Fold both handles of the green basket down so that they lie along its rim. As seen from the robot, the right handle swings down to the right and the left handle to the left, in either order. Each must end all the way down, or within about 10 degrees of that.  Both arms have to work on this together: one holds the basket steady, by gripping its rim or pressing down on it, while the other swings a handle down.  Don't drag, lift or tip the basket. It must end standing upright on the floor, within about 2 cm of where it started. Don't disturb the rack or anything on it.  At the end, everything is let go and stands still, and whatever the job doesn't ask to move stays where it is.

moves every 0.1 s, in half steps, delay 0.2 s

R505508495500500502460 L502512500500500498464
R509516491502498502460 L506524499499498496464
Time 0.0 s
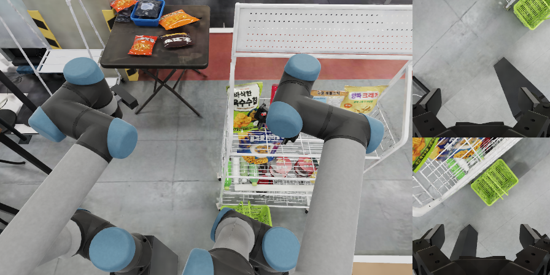C559 R562671350498600500577502436085 L437670347499600501575501434085

R512522488503498504460 L508532499497498494467
R510522486503498504474 L508534499497496494483
R512522486501498504489 L506534499497496496500
R512524486 L506536499497496496500
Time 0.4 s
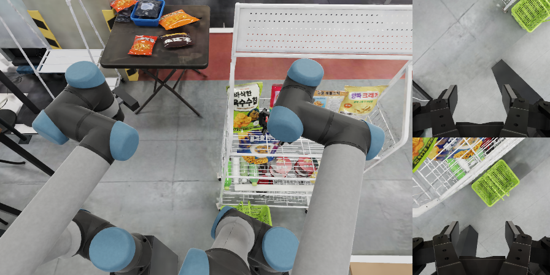C559 R564673349497600502577503436048 L438674347502600501576499435050

R512524486500498502500 L506536499497498496500
R506518489 L506528497
R506518489503498504500 L506528497497498496500
R509520491 L506530497497496496500
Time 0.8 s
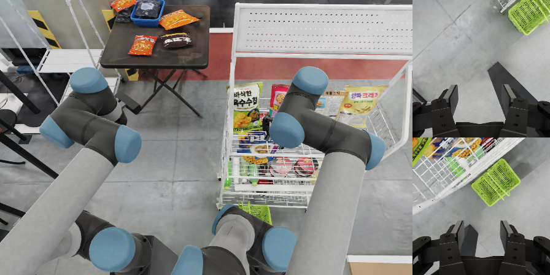C559 R566676347496600502578505437042 L440678347504600500577497436049

R510526488503496504500 L508538499497496494500
R510524488 L508538497497498494500
R510524486501498504500 L508538497497498494500
R510524486501498504500 L506536497497498496500
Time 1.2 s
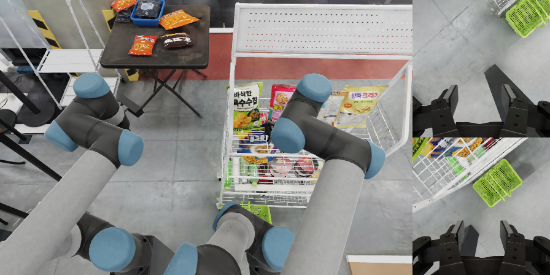C559 R568680345494600504579507439042 L441684348507600499578494438049

R510526486 L506536499495496497500
R508526489503498504500 L506536499495496497500
R508524489503498504500 L508536497495496495500
R508524489 L508536497
